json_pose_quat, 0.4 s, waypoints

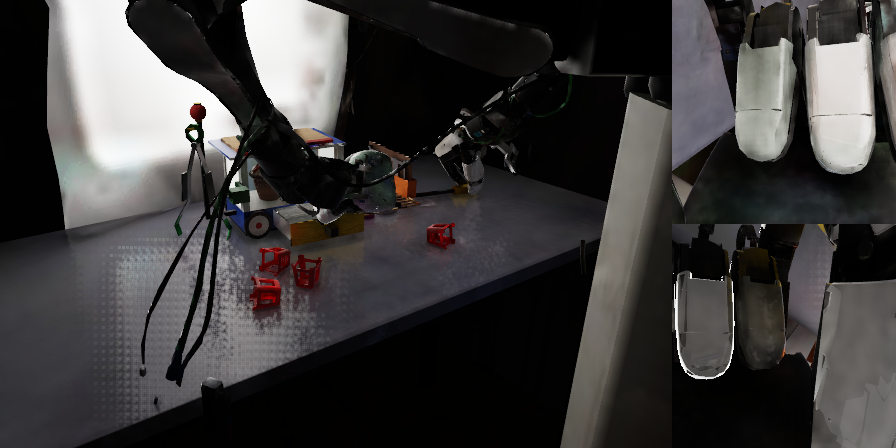R 453 -356 15, 3 11 -99, -96 28 0, 14, tips 41 90 66, 42 49 71, 27 74 5, 41 73 -7, 56 69 -19. L 391 54 75, 40 -8 -91, -18 -98 0, 27, tips 34 -100 73, 36 -47 76, 19 -74 13, 33 -75 -3, 47 -74 -14. Camera -288 583 412, 73 -56 -38, -61 -79 0
{"right": {"position": [0.453, -0.356, 0.015], "rotation": [0.047, -0.600, 0.798, 0.034], "gripper": 0.014, "thumb": [0.041, 0.090, 0.066], "index": [0.042, 0.049, 0.071], "middle": [0.027, 0.074, 0.005], "ring": [0.041, 0.073, -0.007], "little": [0.056, 0.069, -0.019]}, "left": {"position": [0.391, 0.054, 0.075], "rotation": [0.021, 0.974, -0.088, 0.206], "gripper": 0.027, "thumb": [0.034, -0.100, 0.073], "index": [0.036, -0.047, 0.076], "middle": [0.019, -0.074, 0.013], "ring": [0.033, -0.075, -0.003], "little": [0.047, -0.074, -0.014]}}

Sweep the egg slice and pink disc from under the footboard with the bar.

{"right": {"position": [0.429, -0.358, 0.015], "rotation": [0.042, -0.632, 0.773, 0.033], "gripper": 0.000}, "left": {"gripper": 0.033, "index": [0.036, -0.048, 0.076]}}
